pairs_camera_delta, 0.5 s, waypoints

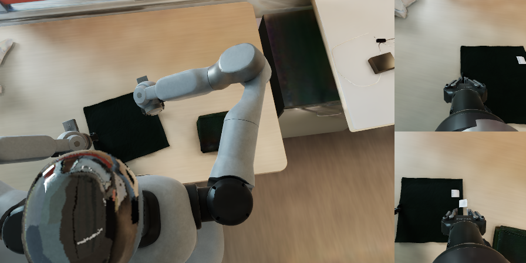R -184 -86 1219, -6 11 99, 94 -33 10, 36. L -461 27 1229, -13 -8 99, 94 -33 10, 9. Camera 1197, 0 -29 -96

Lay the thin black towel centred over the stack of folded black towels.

R: position x=+0 y=+6 z=+13 grip=-1 | L: position x=+1 y=-1 z=+0 rotation rx=+0.5 ry=-0.4 rz=+0.0 grip=-9
